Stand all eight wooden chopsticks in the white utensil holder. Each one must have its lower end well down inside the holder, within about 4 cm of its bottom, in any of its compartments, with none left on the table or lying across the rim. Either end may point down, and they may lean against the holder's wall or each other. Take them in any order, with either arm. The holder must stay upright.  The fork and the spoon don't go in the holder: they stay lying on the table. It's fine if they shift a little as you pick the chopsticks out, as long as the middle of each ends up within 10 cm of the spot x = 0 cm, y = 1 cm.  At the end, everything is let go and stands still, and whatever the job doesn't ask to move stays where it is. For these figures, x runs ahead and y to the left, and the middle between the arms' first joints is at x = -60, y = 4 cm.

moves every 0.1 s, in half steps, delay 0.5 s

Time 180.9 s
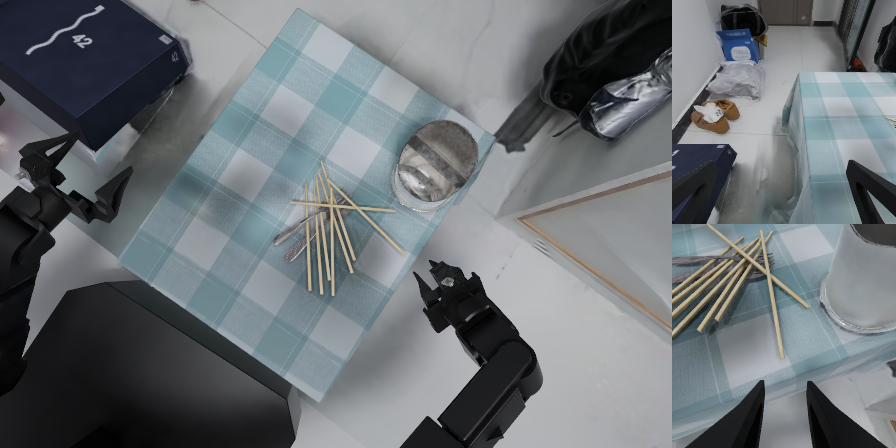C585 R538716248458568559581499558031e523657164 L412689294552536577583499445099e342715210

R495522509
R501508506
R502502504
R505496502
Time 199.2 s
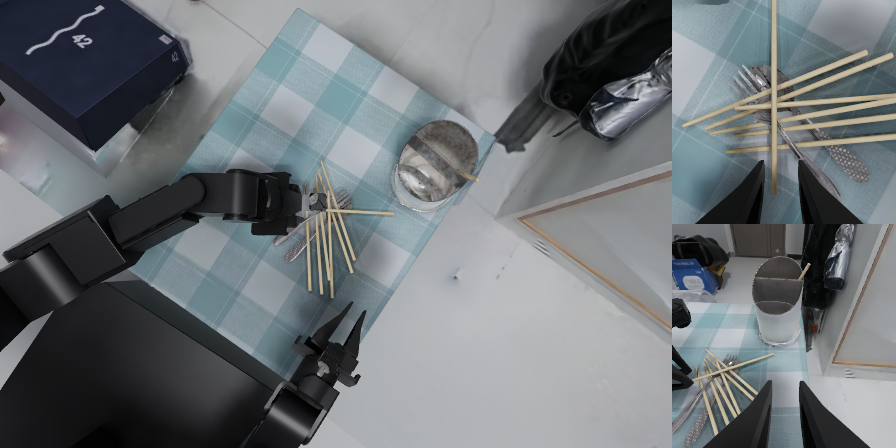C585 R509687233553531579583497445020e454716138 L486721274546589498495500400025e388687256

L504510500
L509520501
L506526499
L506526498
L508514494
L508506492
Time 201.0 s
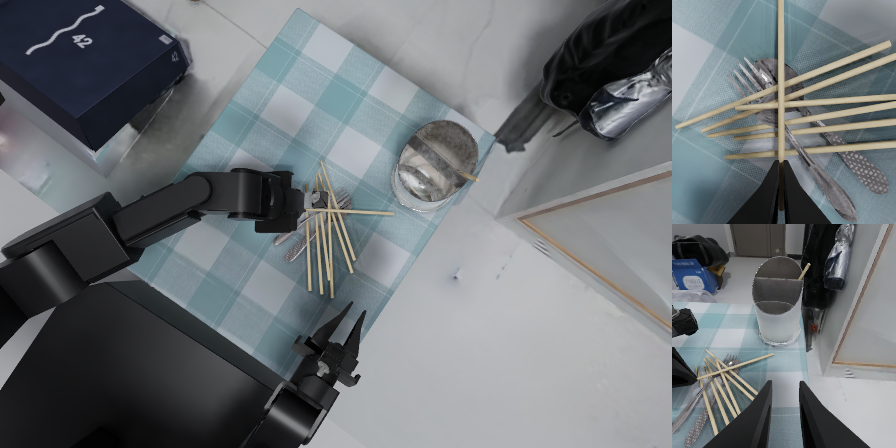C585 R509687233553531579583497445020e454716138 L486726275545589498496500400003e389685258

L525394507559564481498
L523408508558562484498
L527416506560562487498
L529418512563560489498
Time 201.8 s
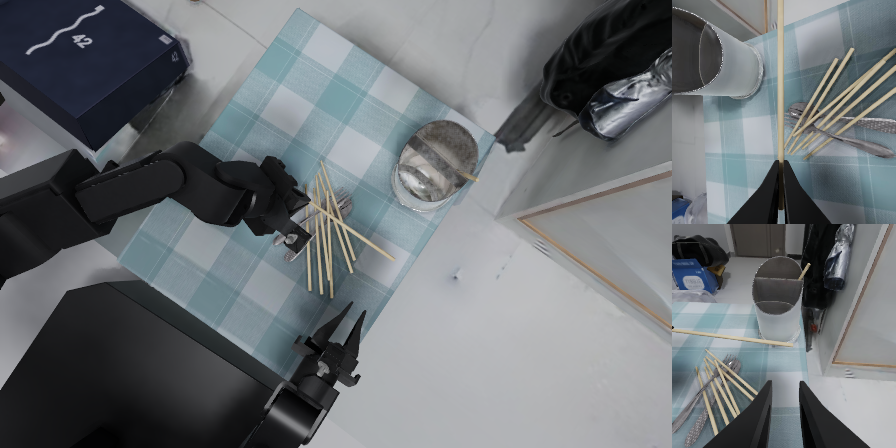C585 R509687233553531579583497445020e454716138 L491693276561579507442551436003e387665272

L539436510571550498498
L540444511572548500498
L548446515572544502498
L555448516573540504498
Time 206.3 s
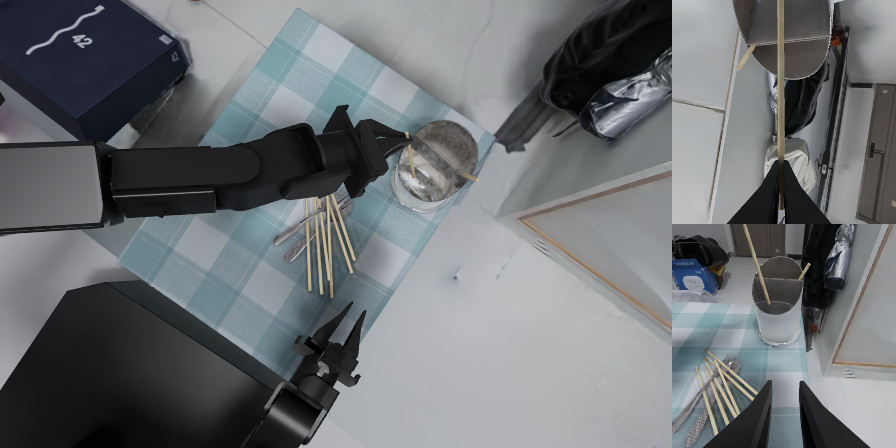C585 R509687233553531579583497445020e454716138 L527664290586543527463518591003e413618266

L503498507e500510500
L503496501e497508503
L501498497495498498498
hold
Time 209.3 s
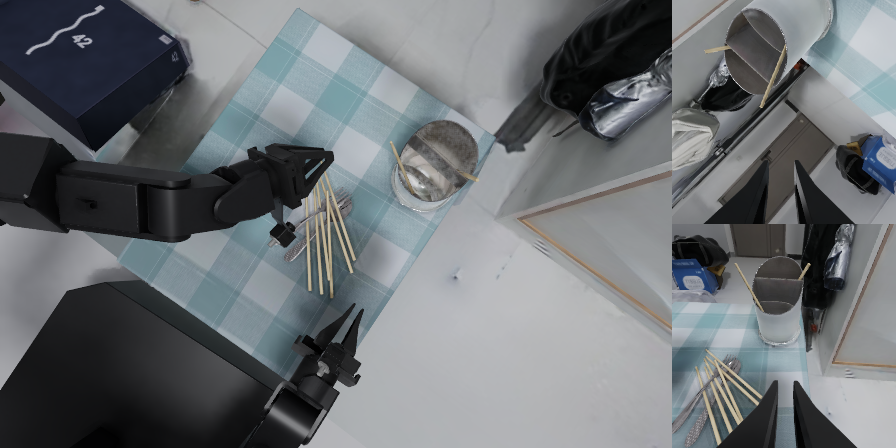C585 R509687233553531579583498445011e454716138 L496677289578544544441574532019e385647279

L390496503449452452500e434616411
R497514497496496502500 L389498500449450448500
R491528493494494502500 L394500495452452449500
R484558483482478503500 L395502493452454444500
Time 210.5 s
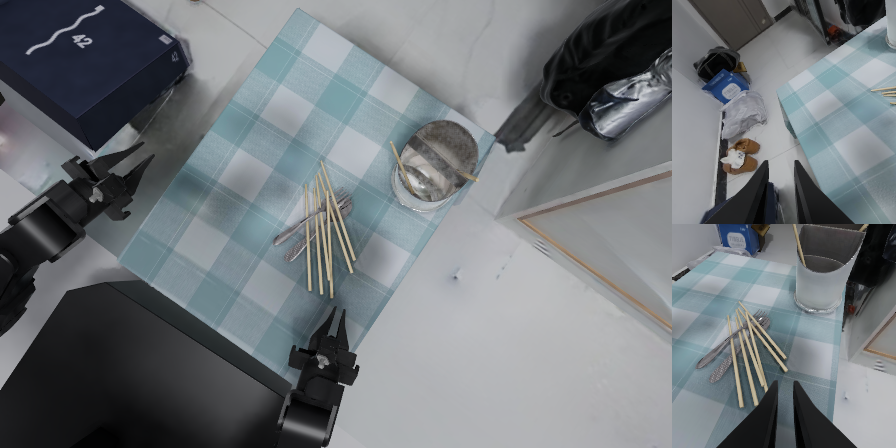C585 R502701231523550583597497475011e466712126 L430680293559539571558541430019e345709233

R499510498 L503516501495498498500
R501506497 L500512500
R501506497 L500510500
R501506497 L500508500
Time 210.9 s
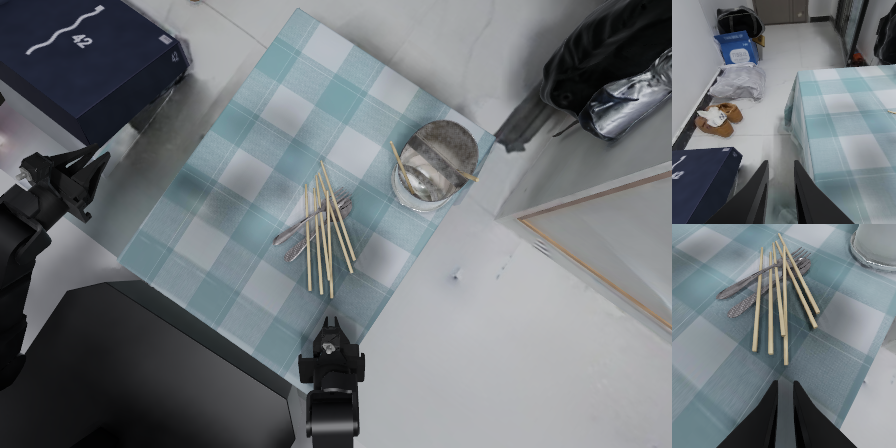C585 R499714226499567574600500502011e480705119 L412688294552536577582504443019e341715212

R501506497 L500508500
R501504497 L500508500
R501504497 L500506500
hold
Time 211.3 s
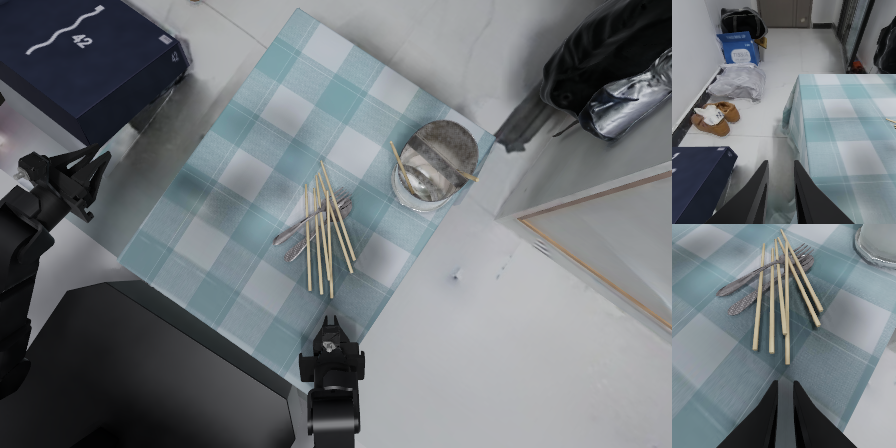C585 R499715227498567574600500503011e480705119 L412689295552535578583500444019e343716209

hold
hold
hold
R505512507500500500511
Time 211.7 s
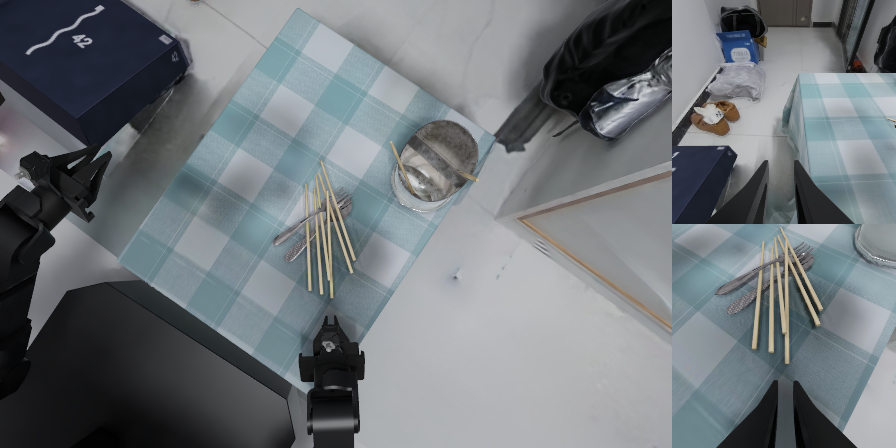C585 R499715227498567574600500503011e480705119 L412689295552536577583500444019e343716209

R508524514502500499511
R510540524504500500506
R507544536509500501500
R503538533505500502500
R495522535504500505500
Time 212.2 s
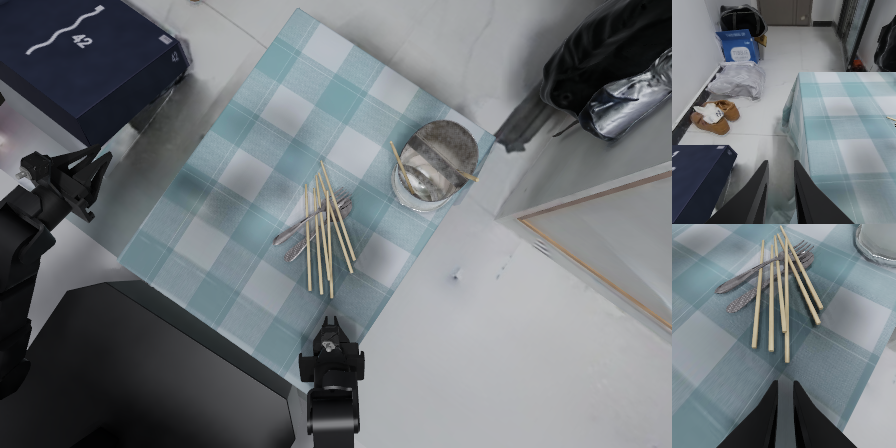C585 R499716227498567574600500503013e480705119 L412690295552536577583500444019e343716209

R497500528
R496490521
R496486517
R496486517
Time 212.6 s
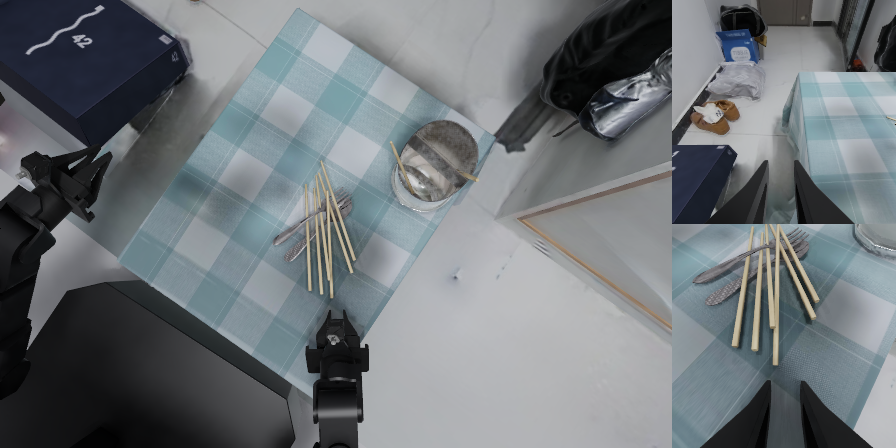C585 R502725229500566575600497502021e480705119 L412690295552536577583500444019e343716209

R496486517
R496486517
R497488514
R499494507
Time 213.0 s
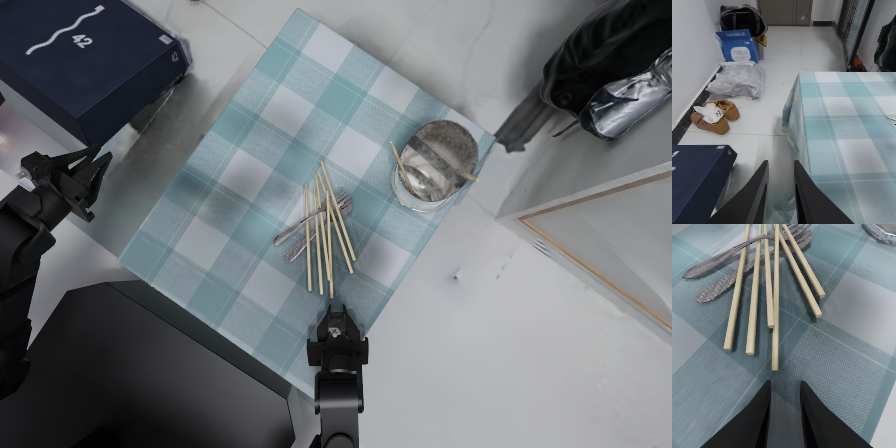C585 R502728231499566575600499502021e479706121 L412690295552536577583500444019e343716209

R499498503
hold
hold
R496508510
R493516518
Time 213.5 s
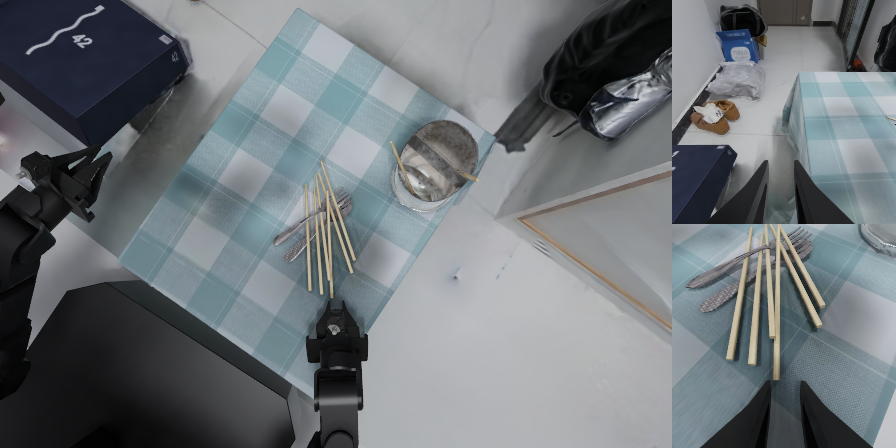C585 R501726232499565576600499502021e479706123 L412690295552536577583500444019e343716209

R492520523
R497522519
R503516512
R501514508
R501508506
R500506504
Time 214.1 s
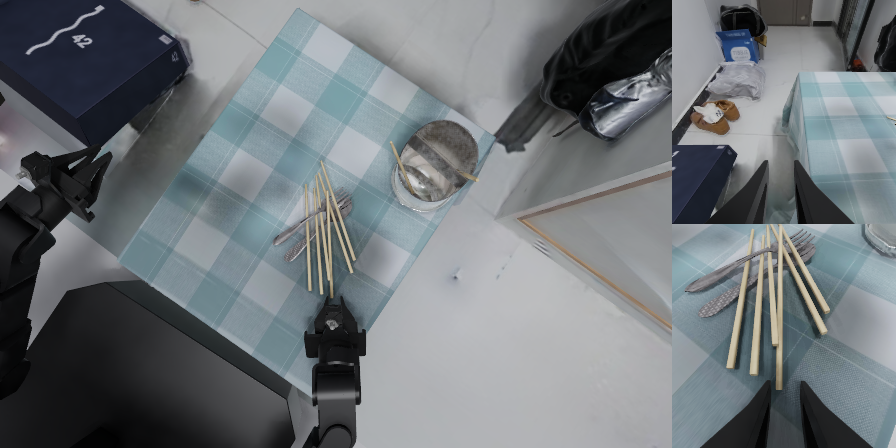C585 R500728235499564577600499503021e479707124 L412690295552536577583500444019e343716209

hold
hold
hold
hold
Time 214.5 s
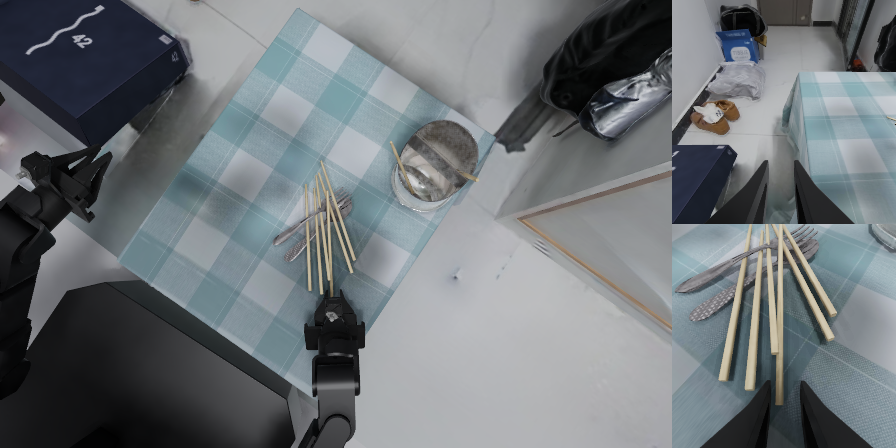C585 R500730237499564577600499502021e479708127 L412690295552536577583500444019e343716209

R500502500498500501479
R499502498498500501479
R502502499500500500492
hold
hold
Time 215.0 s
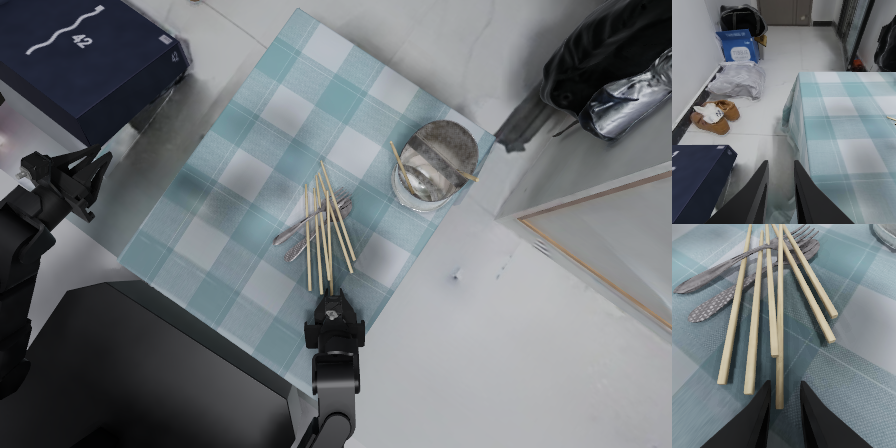C585 R500731238499564577600499503021e479708127 L412690295552536577583500444019e343716209

hold
R508490499
R514478498
R515450500
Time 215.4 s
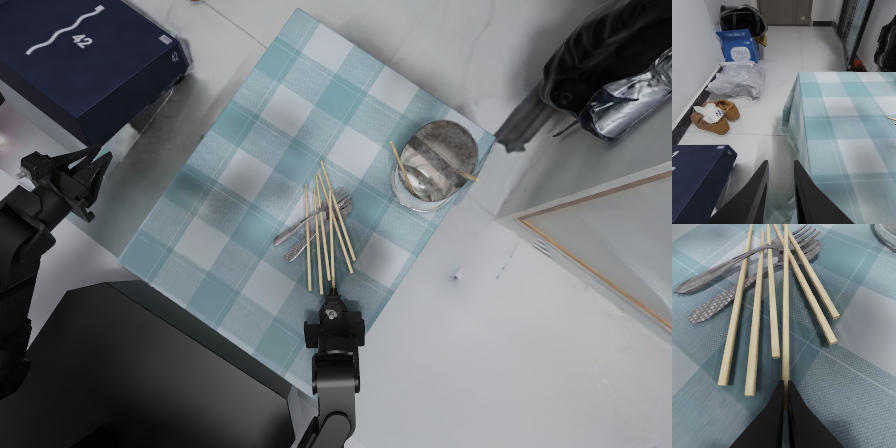C585 R500731238498564577600499503003e479708127 L412690295552536577583500444019e343716209

R512426502
R515380504503492481498
R518348506503486466498
R523322514504476448498
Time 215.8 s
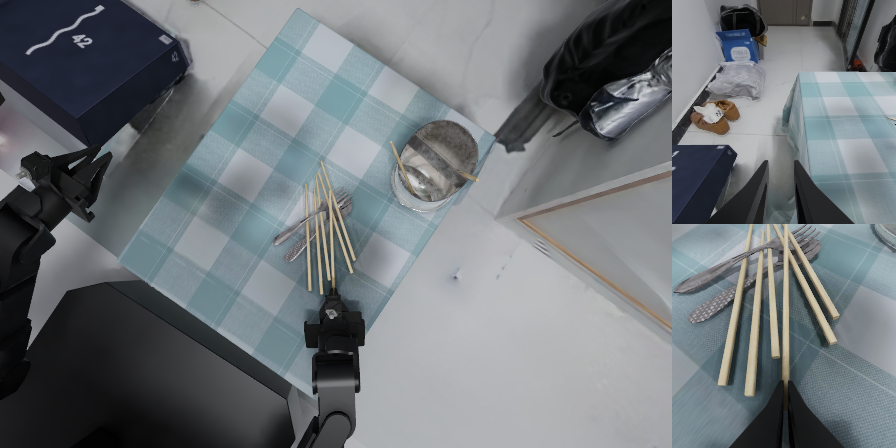C585 R500730238498565576600499503003e479707128 L412690295552536577583500444019e343716209

R514326518498468440498
R521334524494462435498
R530338529491460432498
R545348533483460429498e637342561
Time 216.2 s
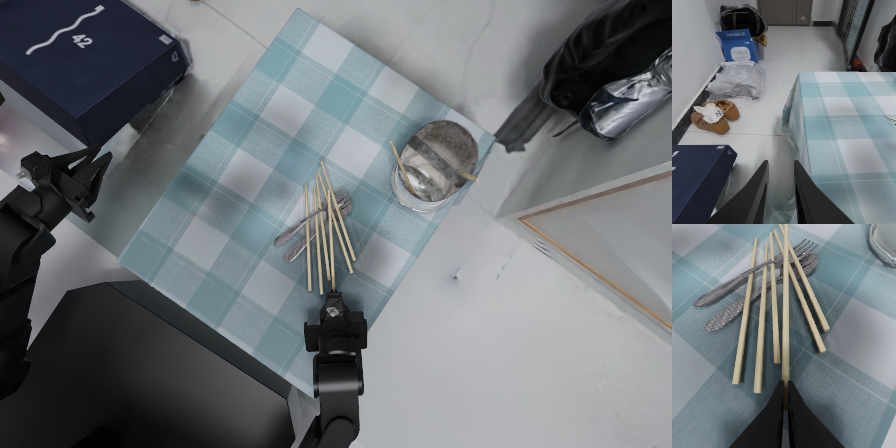C585 R501719238498569573600497505003e483705130 L412690295552536577583500444019e343716209

R551358539481460430498e626318561
R569376540472462429498
R572390546468462435498
R576396557466462441498e540326579
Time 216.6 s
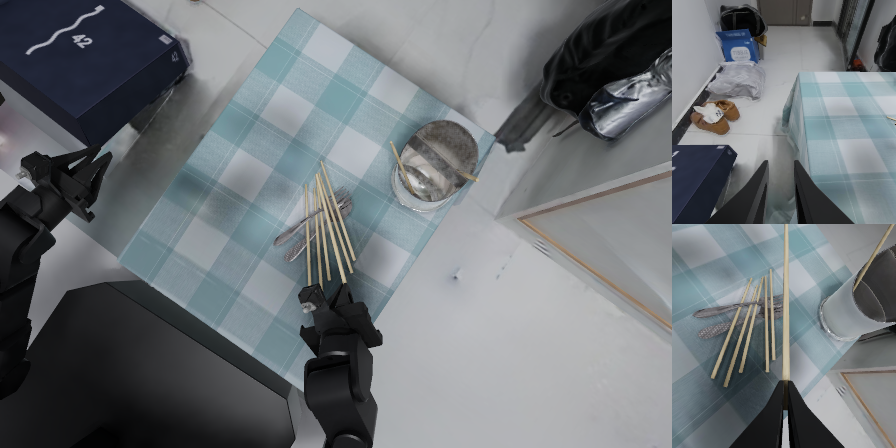C585 R506689242510571570587460529003e502691140 L412690295552536577583500444019e343716209

R581398563465464443498e516330584
R593406571462466442498
R585420583460464452498
R579434588459464459498
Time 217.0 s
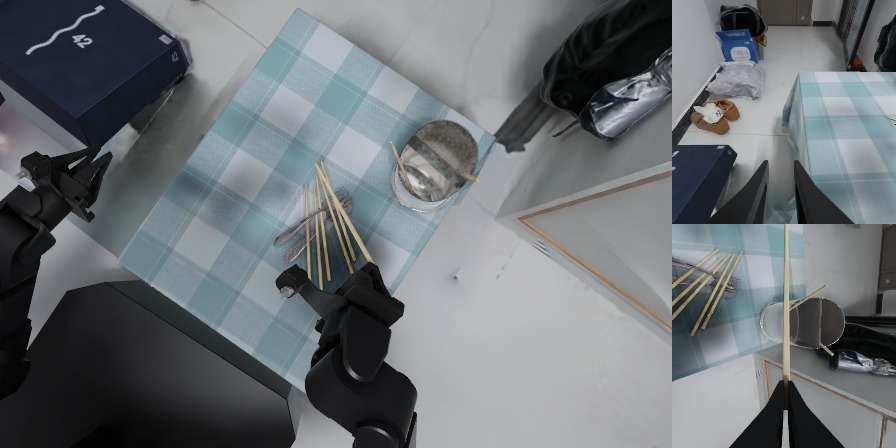C585 R515662249526573563544433560003e523659155 L412690295552536577583500444019e343716209

R599436588453458446498e400238575
R621452594449460441498e373296611
R638468593444464441498e359366643
R626478566453476451498e382432626
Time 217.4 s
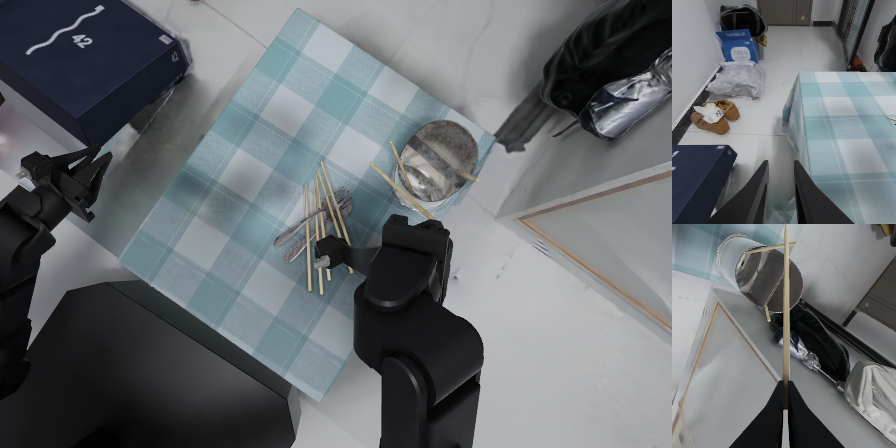C585 R532644263540574554497442581003e526627171 L412690295552536577583500444019e343716209

R600484536468492466498e419486595
R558488508492506486498
R523502497
R505516496
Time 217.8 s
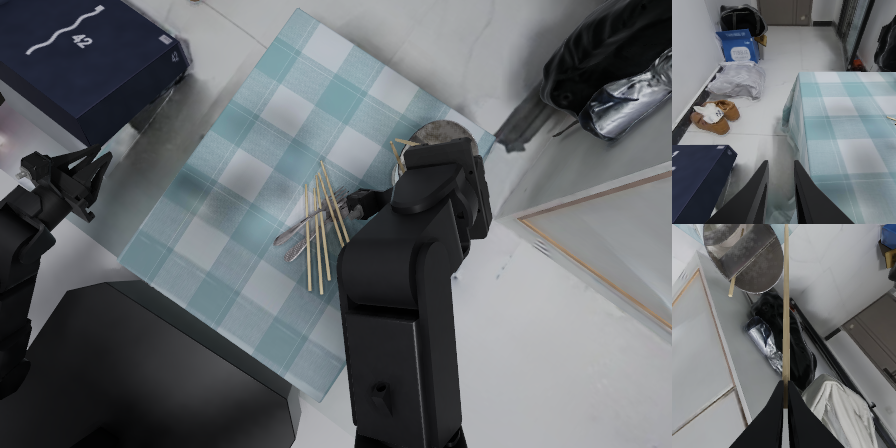C585 R540638281542575551466460585003e515597184 L412690295552536577583500444019e343716209

R500520496
R500520496
R500520496
R499516498
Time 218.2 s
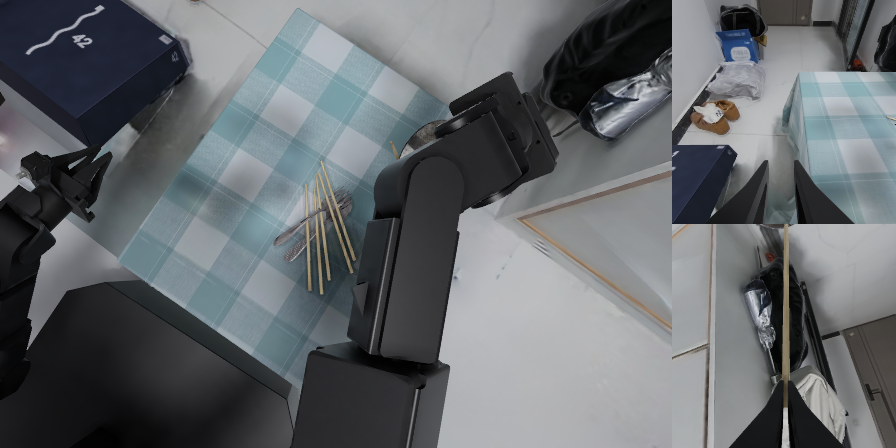C585 R554633289553573543453483587003e500590200 L412690295552536577583500444019e343716209

R501510497
R503504497
R503502497
R503502497
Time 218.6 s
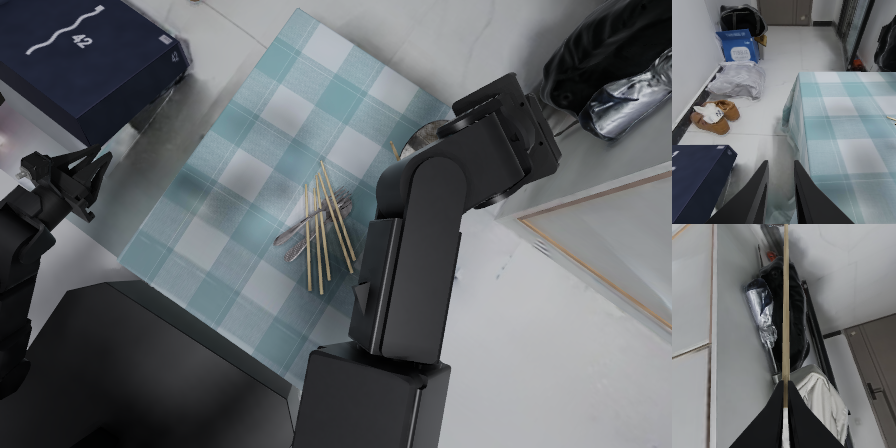C585 R554634289554573542454483587003e501590200 L412690295552536577583500444019e343716209

hold
hold
hold
R498510501
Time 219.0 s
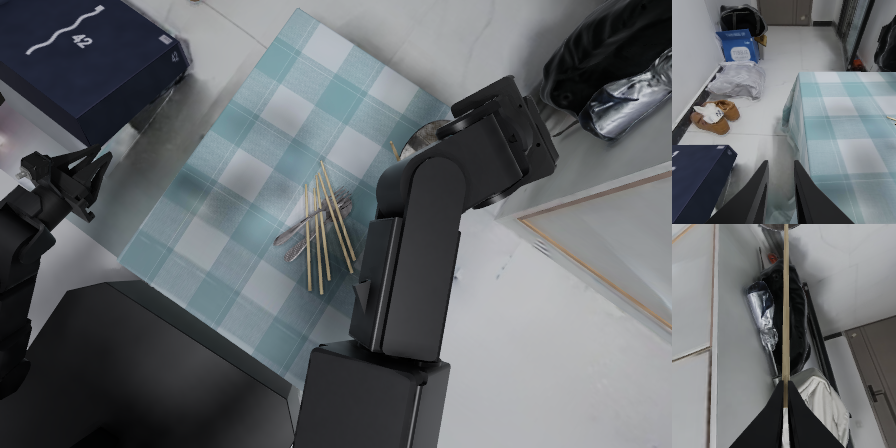C585 R555635289553573542454484587003e501591200 L412690295552536577583500444019e343716209

R496520502
R492532501
R489538500
R488540503
R489538505
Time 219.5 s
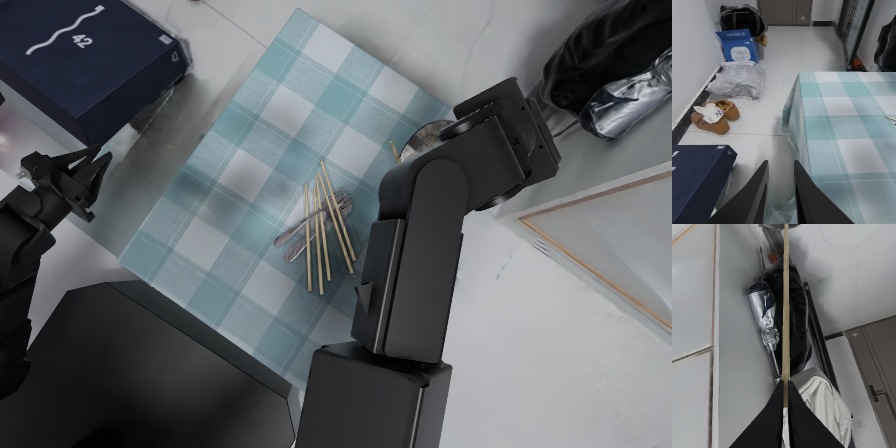C585 R555635288554573542454484587003e501591200 L412690295552536577583500444019e343716209

R487538505
R488536507
R490538507
R490540507
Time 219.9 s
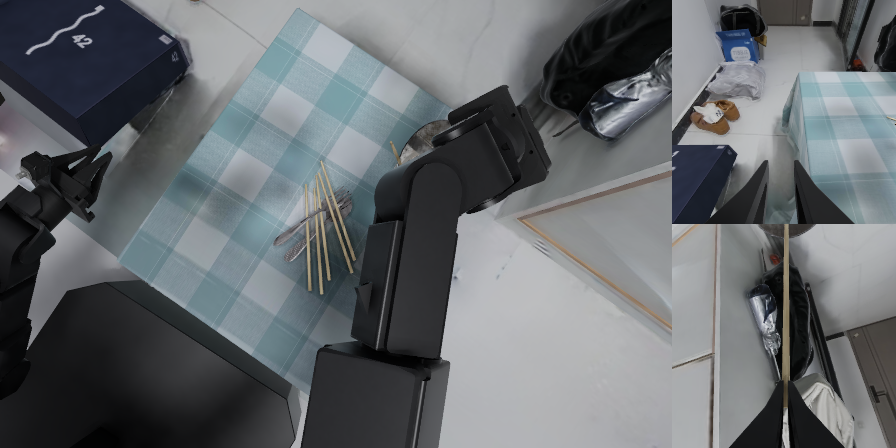C585 R555641288554573541455484588003e503593200 L412690295552536577583500444019e343716209

R486556508
R483574512
R479596513
R477606517
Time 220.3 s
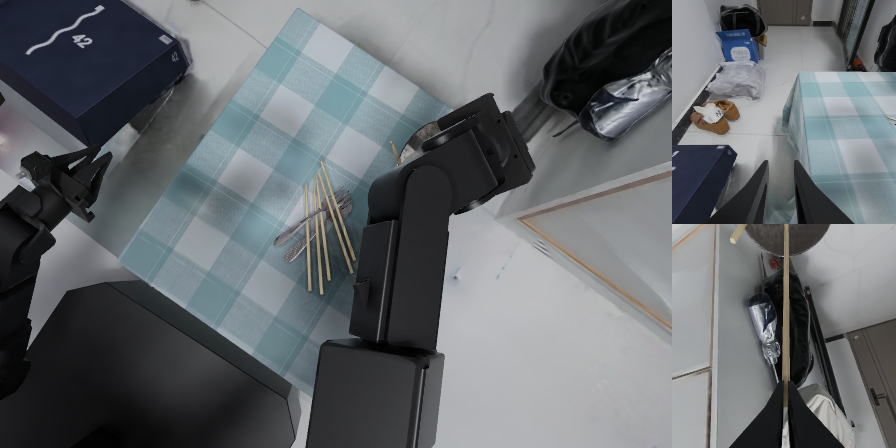C585 R554648289554573541454484588003e504597200 L412690295552536577583500444019e343716209

R476598519
R476584521
R479552522
R484530518
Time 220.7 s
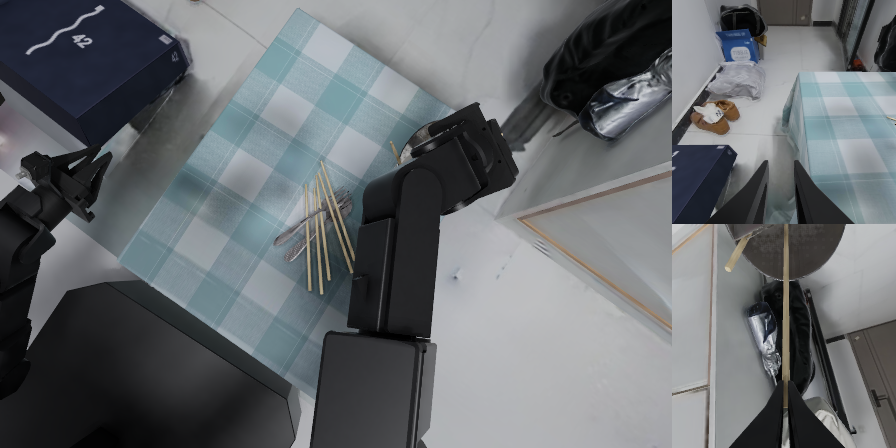C585 R553660290555573541455484588003e505604202 L412690295552536577583500444019e343716209

R491506515
R490496513
R488494514
R488494514
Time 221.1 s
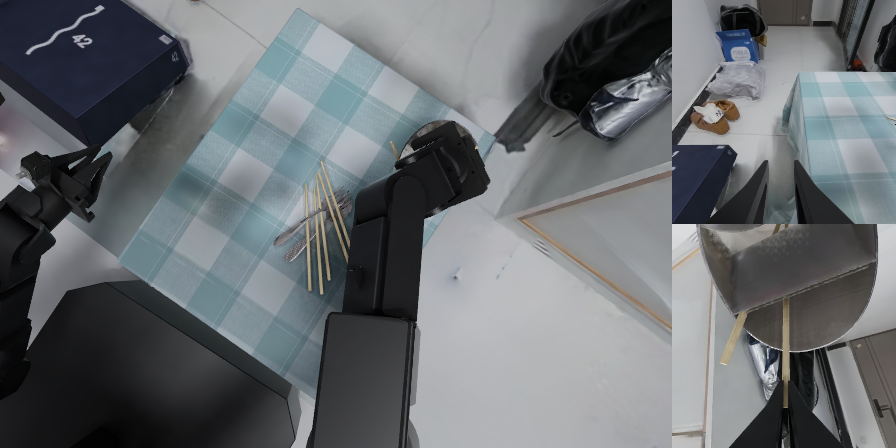C585 R551679291554574541454485588003e505615205 L412690295552536577583500444019e343716209

R488494514
R488496514
R489496511
R495496504
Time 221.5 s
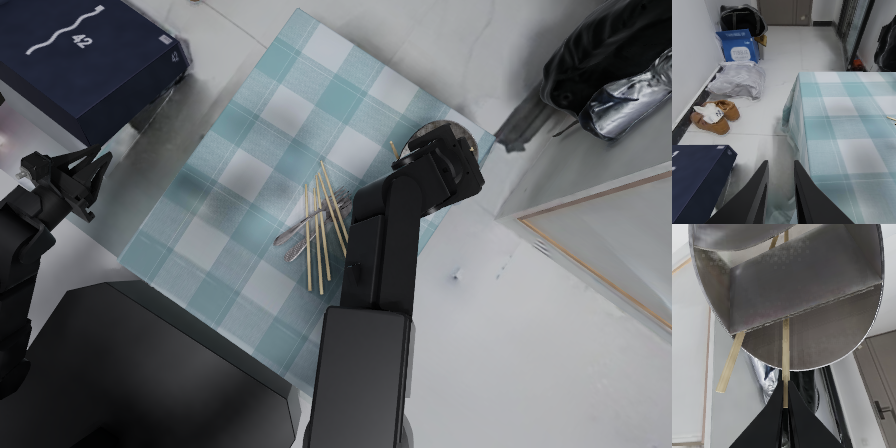C585 R551682291554574540455485588003e505618206 L412690295552536577583500444019e343716209

hold
hold
hold
R501498502500500500514
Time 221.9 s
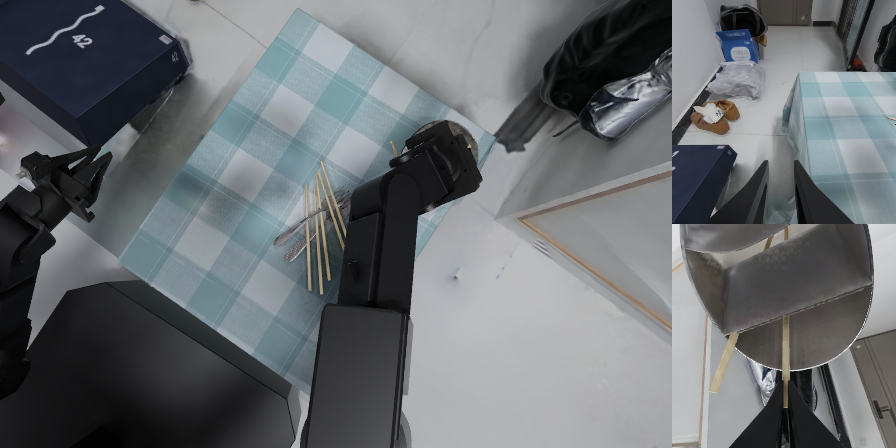C585 R549682292553574541454484588003e504618206 L412690295552536577583500444019e343716209

R501498502500500500513
R501496502500500500511
hold
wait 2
R490496487505504507500
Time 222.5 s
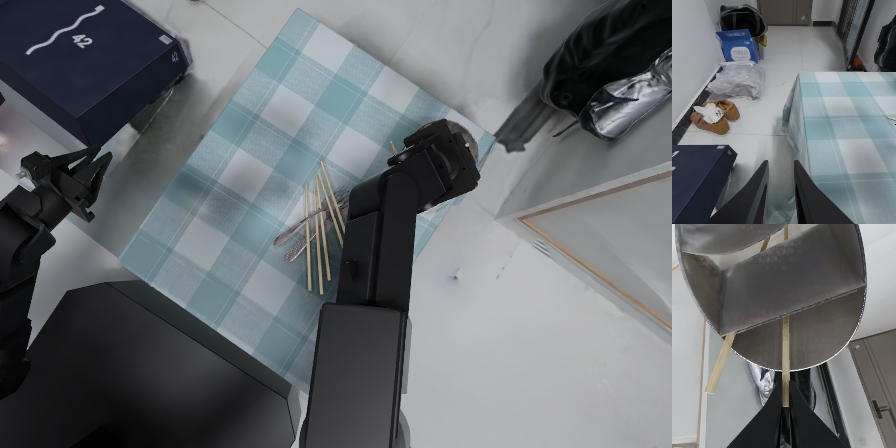C585 R549682293553574541454484588009e504618207 L412690295552536577583500444019e343716209

R483490475512508512500
R458490446524516531500
R455490415534528544500
R445506402539530555500
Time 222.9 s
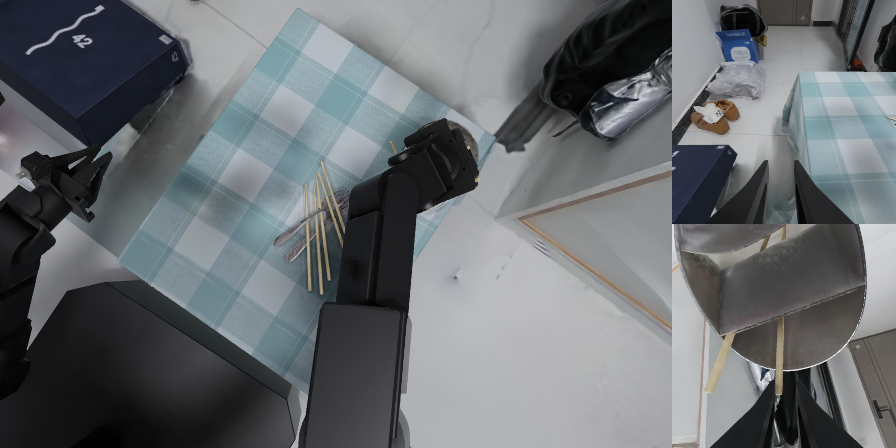C585 R549682293553574541454484588015e504617206 L412690295552536577583500444019e343716209

R431532399537530560500
R431538405536530563500
R441532408534532564500
R457530410529538562500
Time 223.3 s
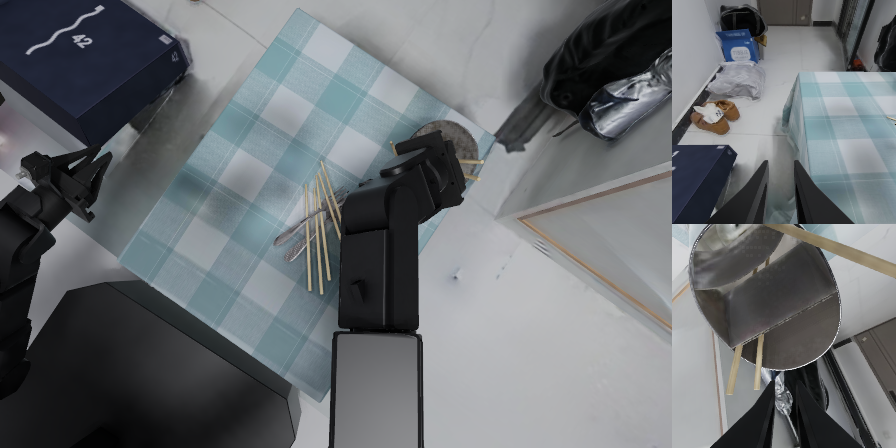C585 R544679287548575545469467589015e512620197 L412690295552536577583500444019e343716209

R461538408524538561500
R460548411519538564500e488588381
R460556406513536566500e480578382
R459566413509536568500
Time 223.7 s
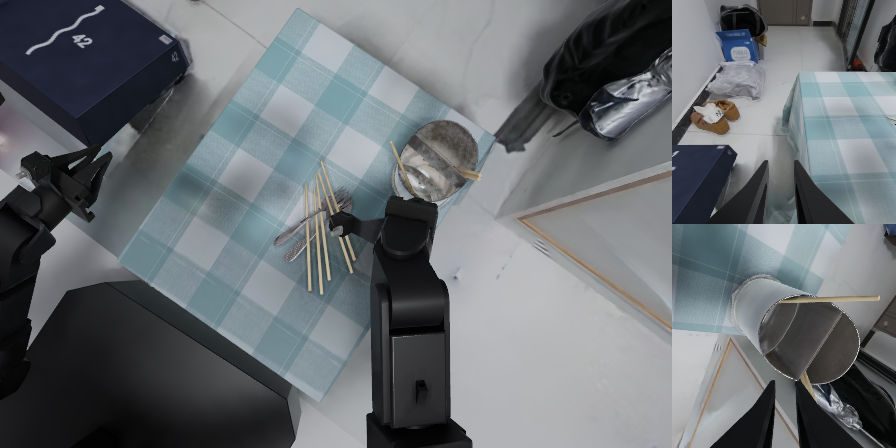C585 R530684269526579556513440579015e525639170 L412690295552536577583500444019e343716209

R462572412506536565500
R468582429500532561500
R468592440496526558500
R484572468498520540500
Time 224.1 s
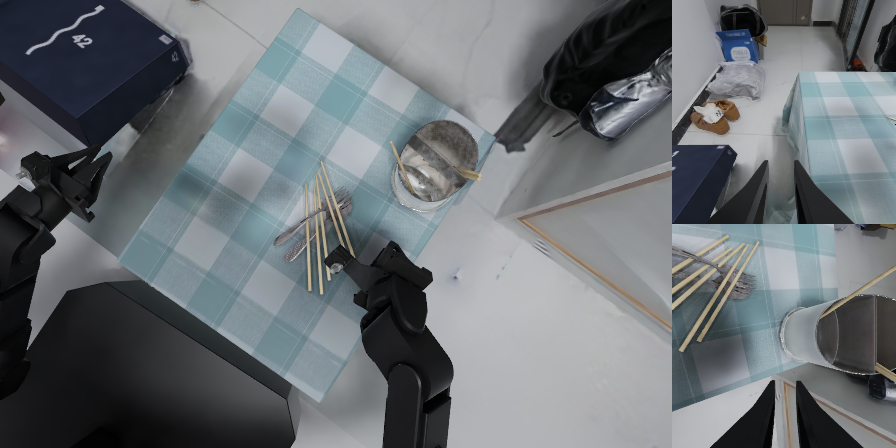C585 R521692254504576565562447558015e525657148 L412690295552536577583500444019e343716209

R503558481496514526500
R507528495497508512500
R504512498
R498504496
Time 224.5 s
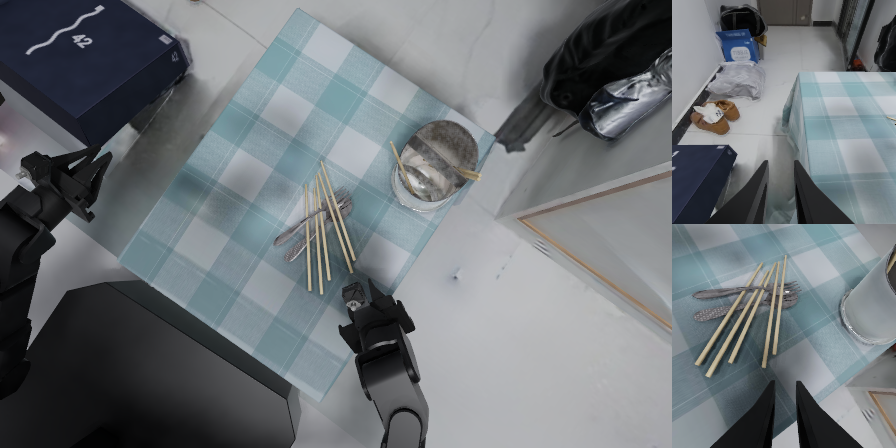C585 R512707241484570569591484537015e520668131 L412690295552536577583500444019e343716209

R498504496
R498504496
R498504496
hold
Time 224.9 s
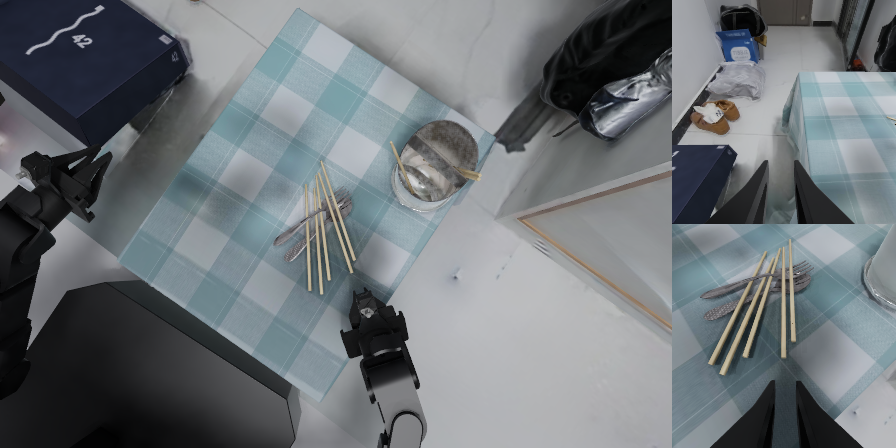C585 R511715238479568570595499530015e518672128 L412690295552536577583500444019e343716209

hold
hold
hold
R495508509500500500507
R488514518497500499507
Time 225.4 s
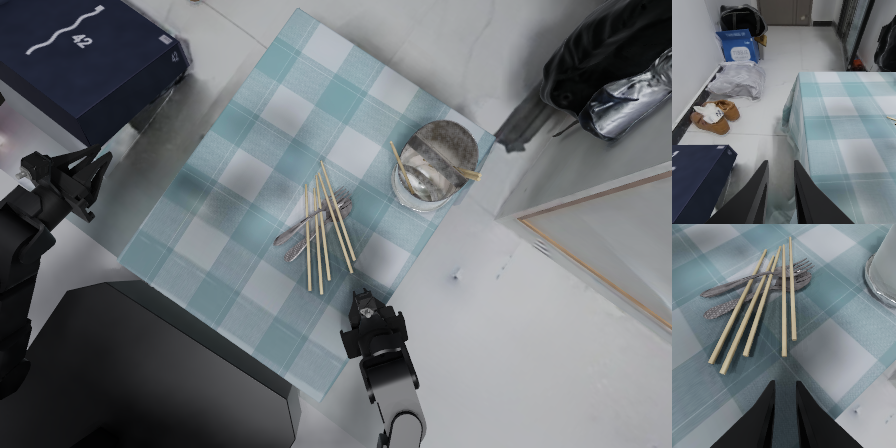C585 R511716238479569570596499529015e518672128 L412690295552536577583500444019e343716209

R483532531492498497500
R484542539490498496500
R494532537494498496500
R501518528
R510508513
R508500508
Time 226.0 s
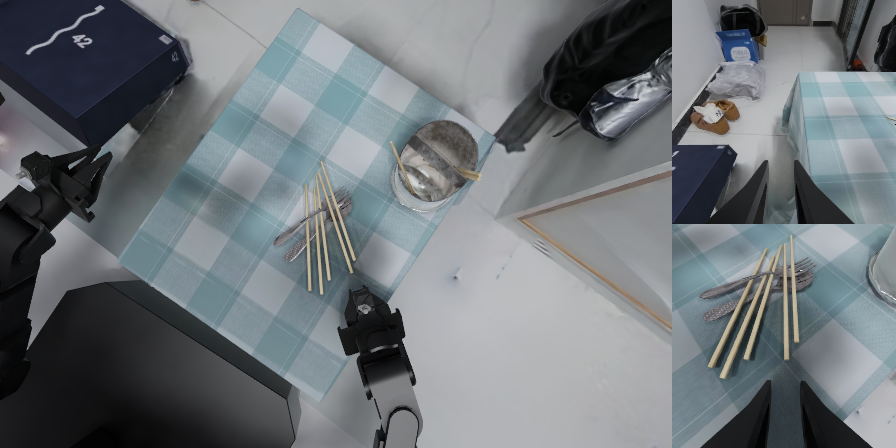C585 R510718239479570569596500529021e517674130 L412690295552536577583500444019e343716209

R504492509
R504492509
R504492509
R504492509
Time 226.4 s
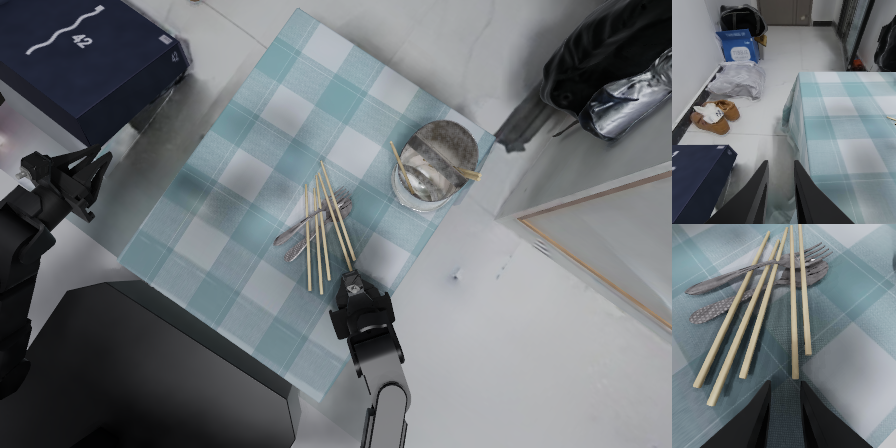C585 R507725243479573565595501530021e515677136 L412690295552536577583500444019e343716209

R503494507
R500498504
hold
hold
hold
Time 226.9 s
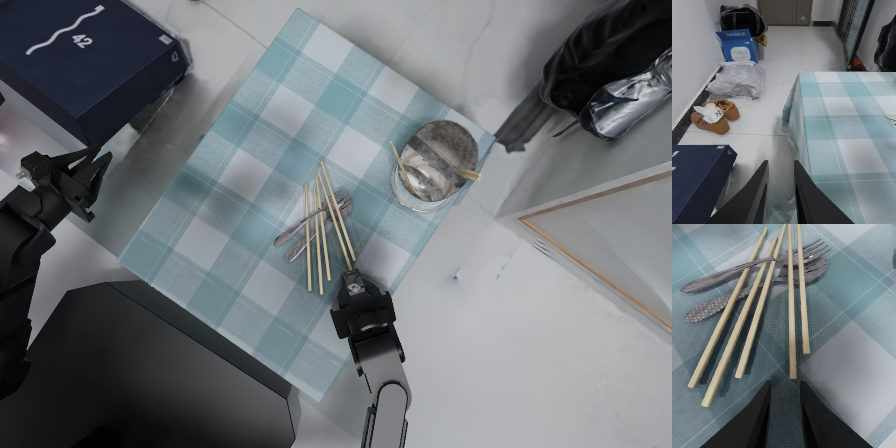C585 R508725244480573565595500530021e515677136 L412690295552536577583500444019e343716209

hold
hold
R499510507
R497520514
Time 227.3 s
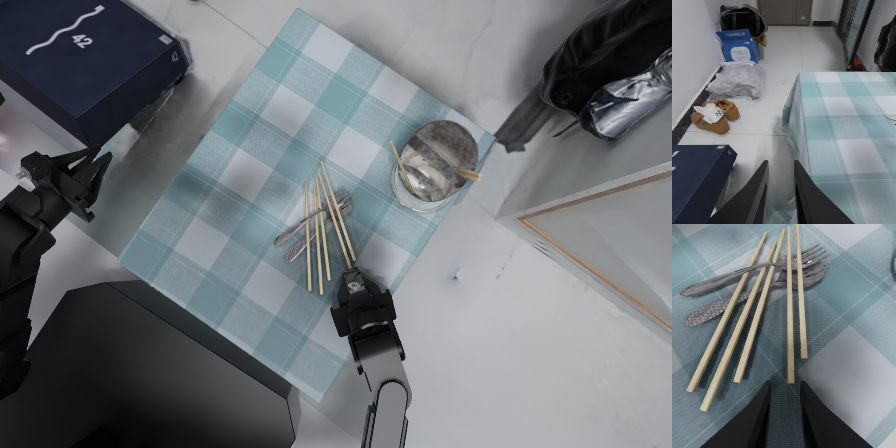C585 R508724245480573565595499530021e515677137 L412690295552536577583500444019e343716209

R494522516
R496518510
R500510504
R501504502
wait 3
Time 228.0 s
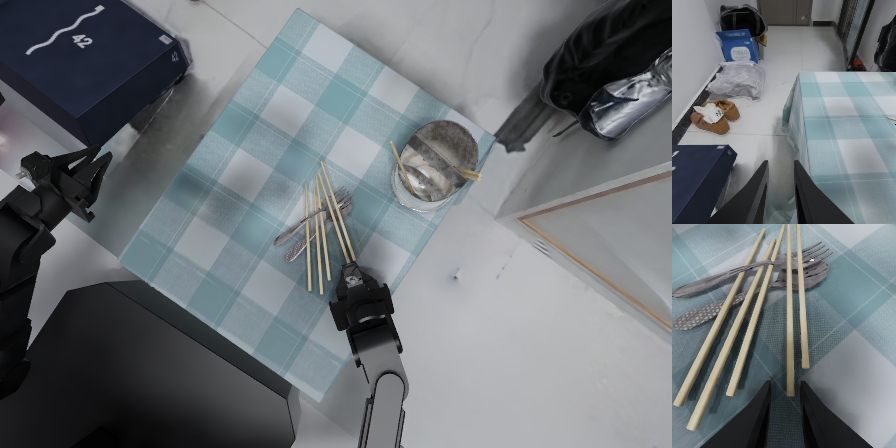C585 R507727247480573565595499530021e515678140 L412690295552536577583500444019e343716209

hold
R501500502500500500479
R500500500500500500479
R500500500500500500491
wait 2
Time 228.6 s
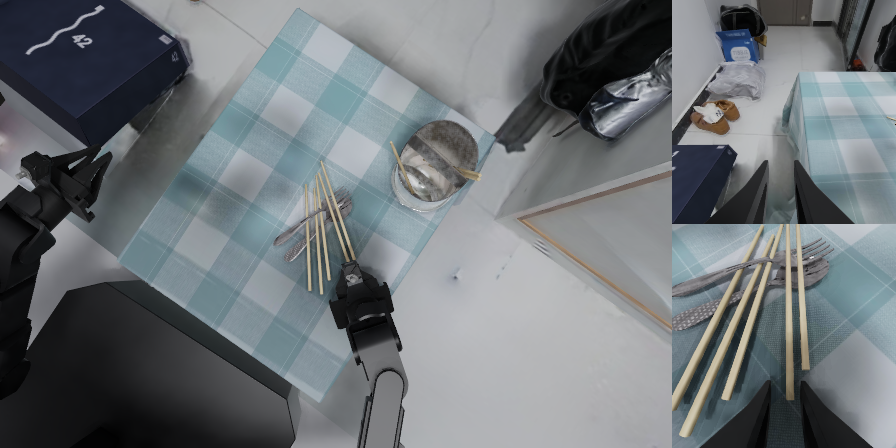C585 R507728247480573565595499530021e515679140 L412690295552536577583500444019e343716209

hold
R499484498
R499468498
R500426496501496493498
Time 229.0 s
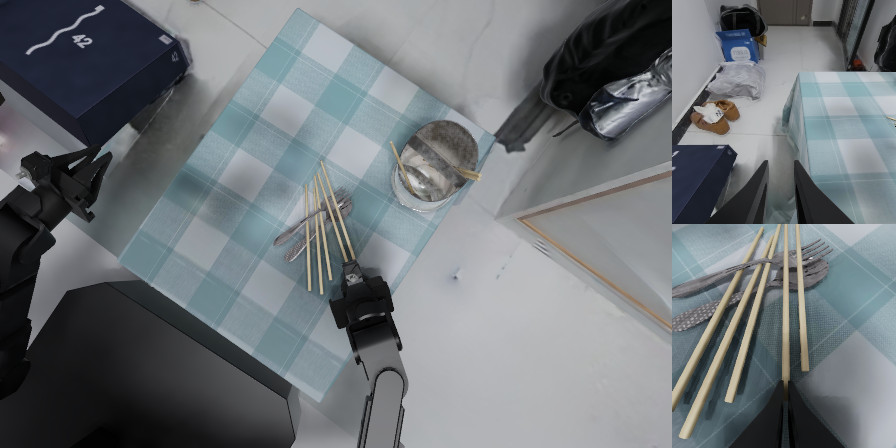C585 R507728247480573565595499530003e515679140 L412690295552536577583500444019e343716209

R498386496504492485498
R513344499510482467498
R519332503511474454498
R525336509508466442498
R527344512506462439498
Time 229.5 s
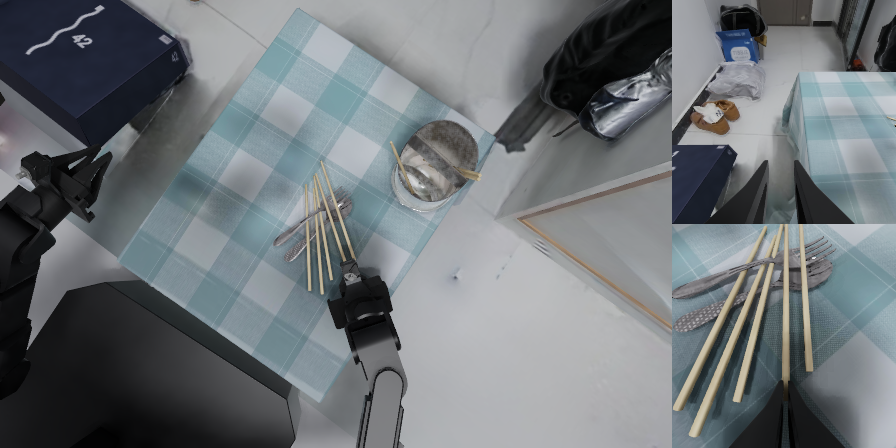C585 R506727247479575563595500531003e515677140 L412690295552536577583500444019e343716209

R539354520501460436498
R551360524496460434498e528410555
R565366535493462433498e522406571
R570376546490464437498
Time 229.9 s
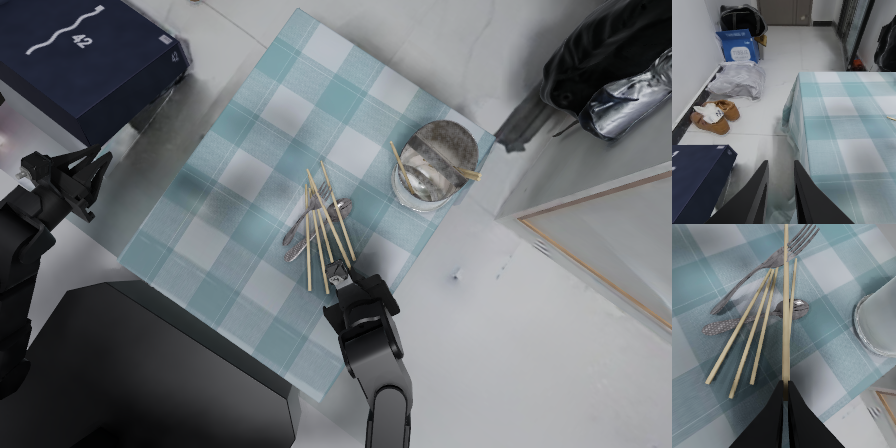C585 R508701247489577563587477544003e521668141 L412690295552536577583500444019e343716209

R564384558483460440498
R570386562481460441498
R575392568479464446498
R559396573479462455498e464260544
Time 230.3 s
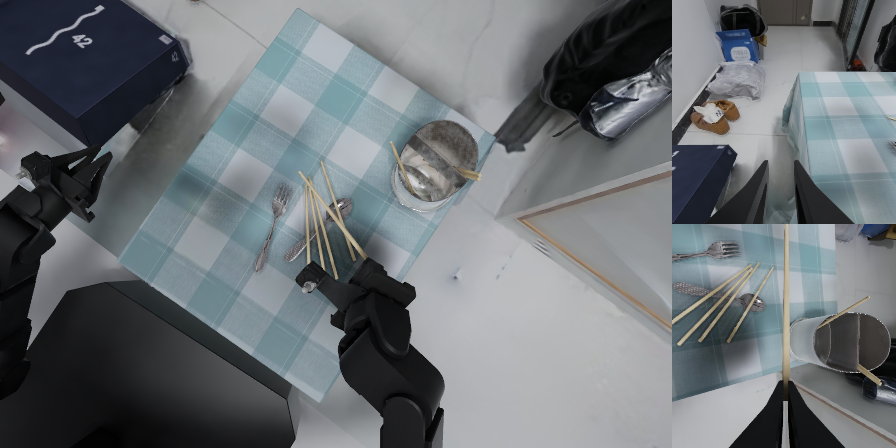C585 R515673251506579560549445567003e527650151 L412690295552536577583500444019e343716209

R589404566469460437498e434246550
R622418572462462431498e405290578
R629450578457468440498e392358609
R627460583461474445498e390424630
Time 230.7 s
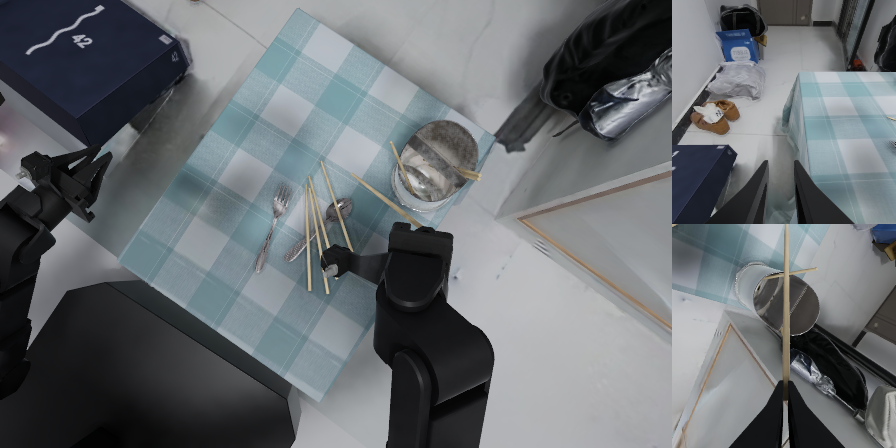C585 R530652262526579555500443582003e526629168 L412690295552536577583500444019e343716209

R601482553477494466498
R571506524491504484498
R543520503496506495498
R524528494496506502498
